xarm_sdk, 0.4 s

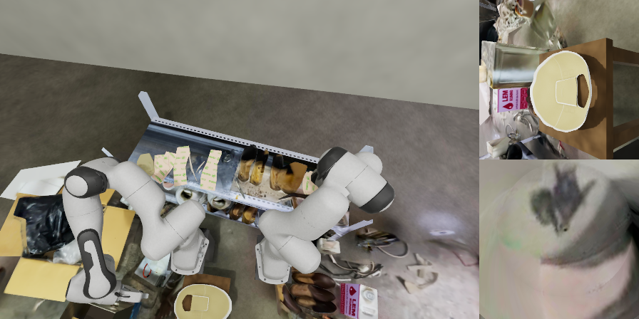R 312 -521 375, 1 -2 -100, -100 8 -1, 26. L -245 371 386, -5 -77 -64, 3 64 -77, 59. Camera -127 -27 1527, 46 3 -89, 9 -100 2
right.set_servo_cartesian([312.0, -520.6, 374.5, -179.4, -0.8, -94.4])
right.set_gripper_position(279)
left.set_servo_cartesian([-244.7, 371.1, 386.2, -129.8, -0.2, 176.7])
left.set_gripper_position(644)

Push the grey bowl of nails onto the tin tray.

right.set_servo_cartesian([321.2, -496.6, 413.8, -180.3, 0.0, -91.8])
right.set_gripper_position(0)
left.set_gripper_position(657)
